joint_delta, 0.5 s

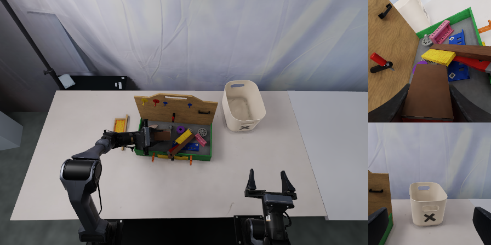R joints -4 0 -11 0 19 -2, 167 -309 288, 100 -9 -1, -9 -100 3, 100. L joints -3 119 -60 91 -61 -9, 395 86 122, 27 -87 -41, -85 -1 -53, 40. Camera -7 -1 988, 48 -3 -88, -2 -100 2

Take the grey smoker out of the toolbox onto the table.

L440333592491642442460
